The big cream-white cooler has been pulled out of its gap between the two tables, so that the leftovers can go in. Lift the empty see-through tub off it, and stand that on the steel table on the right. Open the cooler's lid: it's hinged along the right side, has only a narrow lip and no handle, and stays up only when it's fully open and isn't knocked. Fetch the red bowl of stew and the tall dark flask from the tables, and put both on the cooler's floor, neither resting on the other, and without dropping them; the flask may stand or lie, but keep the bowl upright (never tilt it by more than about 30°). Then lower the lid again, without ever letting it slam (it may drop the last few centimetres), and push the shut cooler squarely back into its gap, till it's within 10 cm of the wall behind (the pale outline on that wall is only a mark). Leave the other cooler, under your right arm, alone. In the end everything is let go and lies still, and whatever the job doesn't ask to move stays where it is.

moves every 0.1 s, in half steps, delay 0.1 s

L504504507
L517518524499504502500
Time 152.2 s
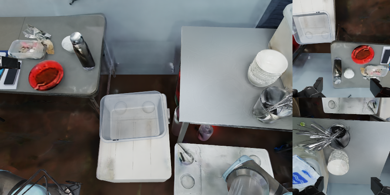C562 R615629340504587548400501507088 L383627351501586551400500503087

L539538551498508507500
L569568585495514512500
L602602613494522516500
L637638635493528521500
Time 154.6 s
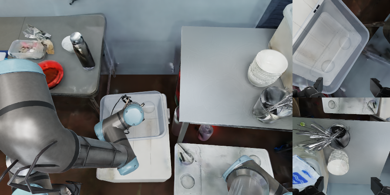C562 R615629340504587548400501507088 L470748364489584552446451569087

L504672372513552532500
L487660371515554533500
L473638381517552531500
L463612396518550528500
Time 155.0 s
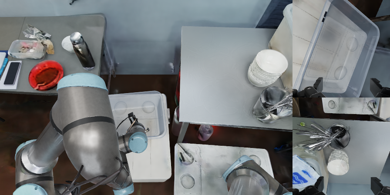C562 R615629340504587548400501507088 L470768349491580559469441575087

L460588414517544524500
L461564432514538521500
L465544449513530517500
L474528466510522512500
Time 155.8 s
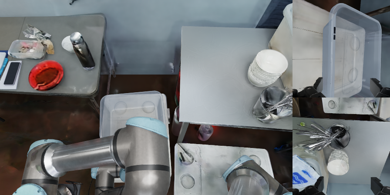C562 R615629340504587548400501507088 L464781337495573568495432573087

hold
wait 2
L504528513
L508590543
L502652574
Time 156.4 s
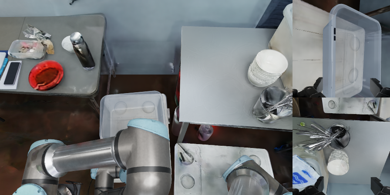C562 R615629340504587548400501507088 L464782337495573568496432573087

L494668583
L489638567
L487592545
L492552525
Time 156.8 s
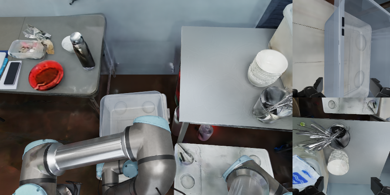C562 R615629340504587548400501507088 L463800346495573568496432573087

L495526514
L500512506
L501506504
hold
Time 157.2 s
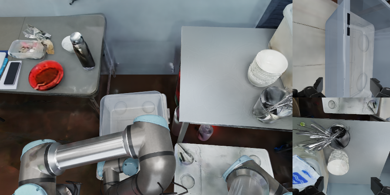C562 R615629340504587548400501507088 L463804347495573568496432573087

hold
hold
hold
hold
L500498500500498500460
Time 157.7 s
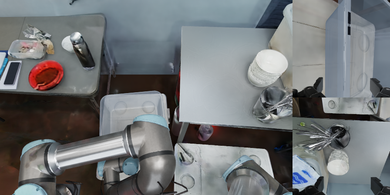C562 R615629340504587548400501507088 L463804347495573568495432573087

L500498500500498500460
L500498500500498500460
hold
L499498498500500500460
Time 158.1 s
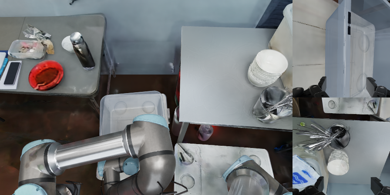C562 R615629340504587548400501507088 L463804347495573568495432573061

L499500498500500500460
L500500500500502500460
L500500500500502500460
L500500500500502500460
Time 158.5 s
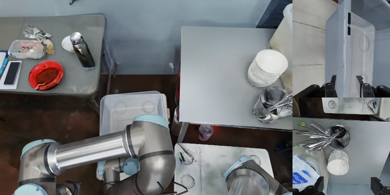C562 R615629340504587548400501507088 L463803347495573568495432573027

L500502500500500500473
L498502501500500500481
L498502501500500500481
L500502500500500500481
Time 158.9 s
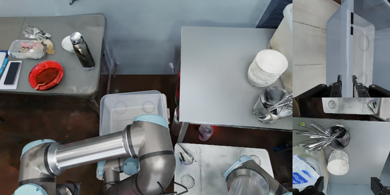C562 R615629340504587548400501507088 L463804347495573568495432573019

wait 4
L508472500
L514446498
L522414496
L528392494499502498490
L531366491499506498490
L532348489499508498490
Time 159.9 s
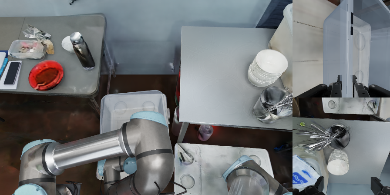C562 R615629340504587548400501507088 L466794347496573568495432573019

L522330488500512500490
L511318489500514500490
L504358491500512500490
L490356492500514500490
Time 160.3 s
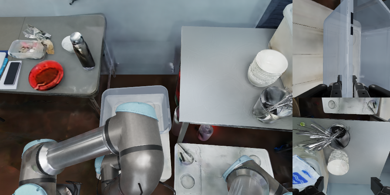C562 R615629340504587548400501507088 L469774346499573568498432573019

L481352493500514500490
L469338494500518500490
L459326495500522500490
L466364497500518500490
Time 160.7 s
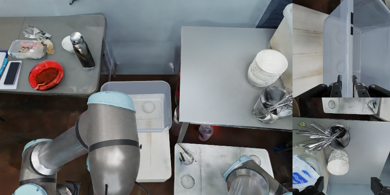C562 R615629340504587548400501507088 L467756345503574568503432574019

L456362500500522500490
L451358501500524500490
L444346507500532500490
L437334513502536499490
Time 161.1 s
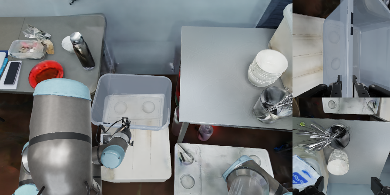C562 R615629340504587548400501507088 L462738345510574567510432573019

L449370512502530499490
L453368523502534499490
L454364536502538499490
L459354555500544500490
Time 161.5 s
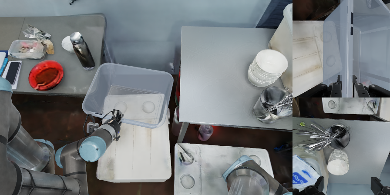C562 R615629340504587548400501507088 L456721347519574565520432571019

L461342571500550500490
L473374559502540499490
L477372573502544499490
L479370581504546499490
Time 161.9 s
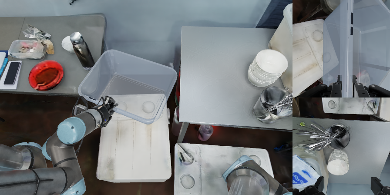C562 R615629340504587548400501507088 L452705354531574560533433567019

L480362595502552499490
L479350605503558497490
L484380583503546497490
L487414560503532497490
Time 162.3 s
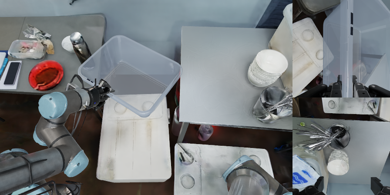C562 R615629340504587548400501507088 L450690365543574552546433558019

L491446534504518499490
L495472518502508499490
L496486509
L499492504
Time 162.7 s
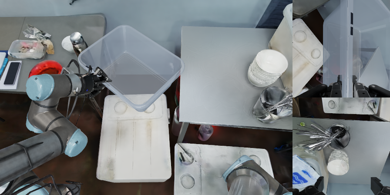C562 R615629340504587548400501507088 L449684369547574549550432554019

L501496502
L500498500
hold
hold
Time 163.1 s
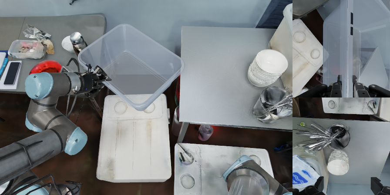C562 R615629340504587548400501507088 L449683370547573549550432553019

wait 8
L505498505
L523494514500506500490
L546488531499512502490
L578482551499520502490
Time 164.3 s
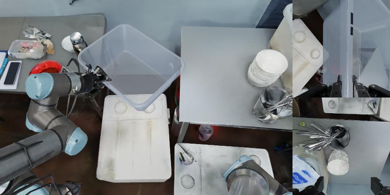C562 R615629340504587548400501507088 L450683370547573549551432553019

L609478572497528503490
L638476593497536503490
L663478611497542503490
L683484624499548502490
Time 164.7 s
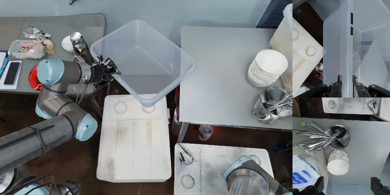C562 R615629340504587548400501507088 L464681379552575542558434547019

L699494634498552501490
L709504640499556498490
L714518642499558496490
L712530643500560494490
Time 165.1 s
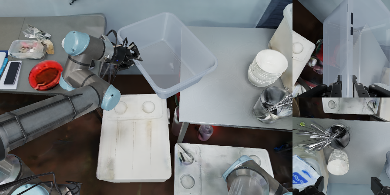C562 R615629340504587548400501507088 L488680395559575529567434534019

L706544638502558493490
L695556629502558491490
L680566618503554489490
L664572606503552487490
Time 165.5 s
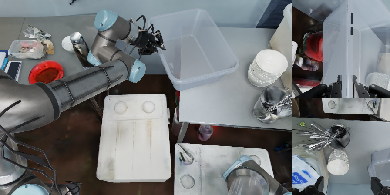C562 R615629340504587548400501507088 L513685411567573514571432517019

L643574591503546487490
L623572576503542487490
L600566562503534489490
L577556547502528491490
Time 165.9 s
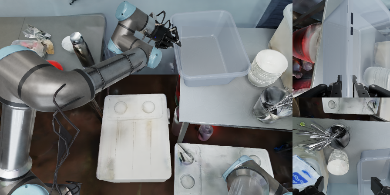C562 R615629340504587548400501507088 L530694422572569501569428502019

L555542535502520493490
L533526522501512496490
L518516514501508496490
L508508508
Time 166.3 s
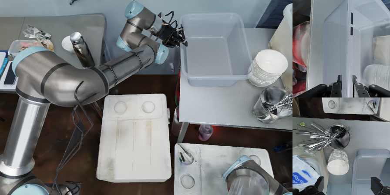C562 R615629340504587548400501507088 L536698426574567496567426496019

L504504505
hold
hold
hold
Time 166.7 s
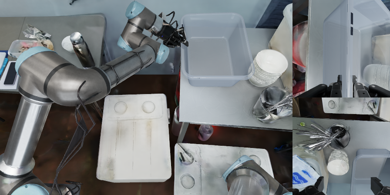C562 R615629340504587548400501507088 L537699426574567495566425496019

L498502501
L498504501
L500506500
L500506500
L500508500
L500506500
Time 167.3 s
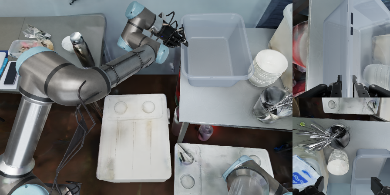C562 R615629340504587548400501507088 L537700426574567495566425496019

L500506500
L500506500
L499508498
L499508498
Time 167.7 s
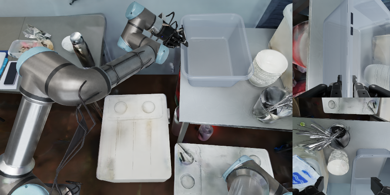C562 R615629340504587548400501507088 L537700427574567495566425495019

L499508498
L499508498
L499508498
L499508498
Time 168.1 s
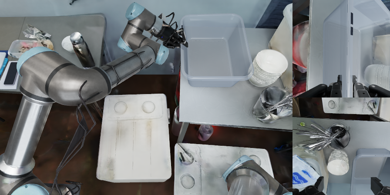C562 R615629340504587548400501507088 L537701427575566495566425495019

L500508500499498502490
L500508500
L500508500
L500506500
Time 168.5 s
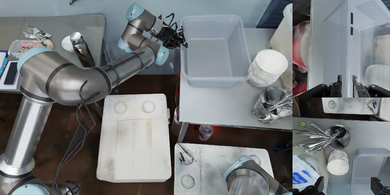C562 R615629340504587548400501507088 L536702427574567495567426496019

L501506498
L501506498
L501508498
L502508499
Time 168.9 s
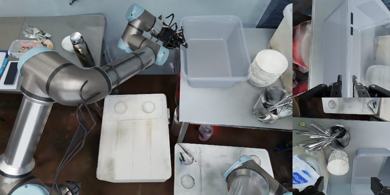C562 R615629340504587548400501507088 L536703427574567495567426496019

L502508499
L502506499
hold
hold
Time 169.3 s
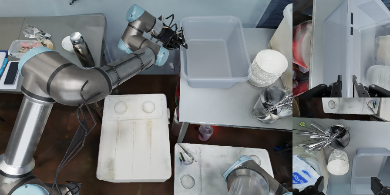C562 R615629340504587548400501507088 L536704427574567495567426496019

hold
hold
L501500498500500500540
L501500498500500500540
L501500498500500500540
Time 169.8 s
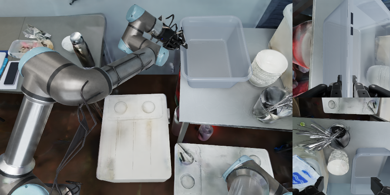C562 R615629340504587548400501507088 L537704427574567495567426496019

L500500500500500500540
L500500500500500500540
L499498502500500500540
L499498502500500500532
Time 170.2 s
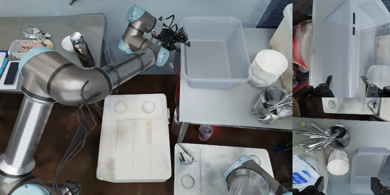C562 R615629340504587548400501507088 L537704426574567495567426496059

L499498502500500500528
L498498501500500500524
L501498502500500500513
hold
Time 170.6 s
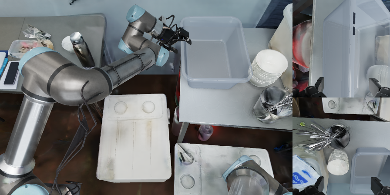C562 R615629340504587548400501507088 L537704426574567495567426497087

hold
hold
hold
hold
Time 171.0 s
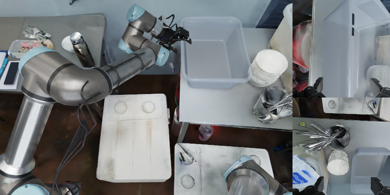C562 R615629340504587548400501507088 L537704427574567495567426496087

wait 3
L482482501
L465460501
L442432501
L424406502
L437422503
L452442501
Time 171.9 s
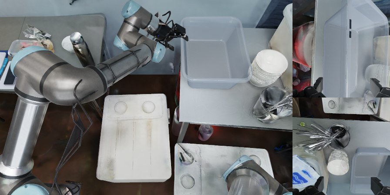C562 R615629340504587548400501507088 L530696427574567495567426497087

L471464502
L485480500
L494488500
L496492499
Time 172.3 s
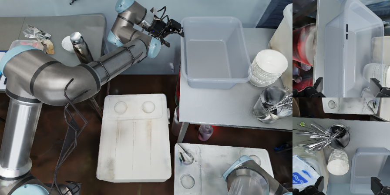C562 R615629340504587548400501507088 L527692427574567495567426497087

L498494499
hold
hold
hold
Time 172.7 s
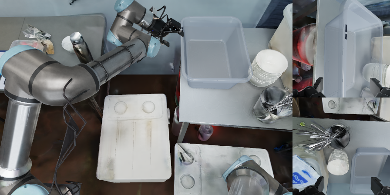C562 R615629340504587548400501507088 L526691427574567495567426497087

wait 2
L490508501
L459520503492494502500
L409542502485486506500
L351564500474476511500
L289588488463464514500
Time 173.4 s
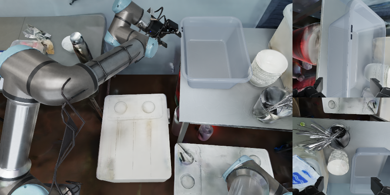C562 R615629340504587548400501507088 L520695427573568495568427501087

L236610469453454519500
L282590469461462515500
L252600444455456517500
L317572453466468511500
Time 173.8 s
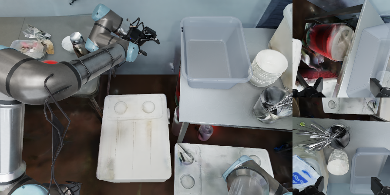C562 R615629340504587548400501507088 L492706425569572495571434525087

L277586422458460514500
L242600384450452514500
L287582399458460512500
L260590361449452512500
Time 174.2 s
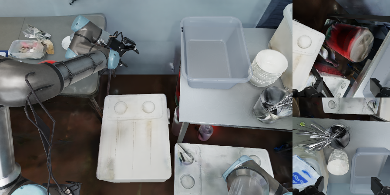C562 R615629340504587548400501507088 L464717415566575493568445548087

L325564391463464508500
L301572351455456508500
L289578313449450510500
L330562343457458508500
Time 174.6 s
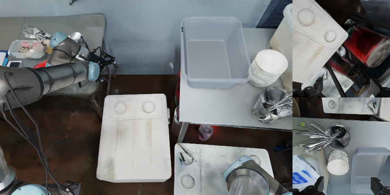C562 R615629340504587548400501507088 L440726399564576490560458568087

L328564313452454507500
L338560296450454506500
L378544335462464504500
L385542322459462503500
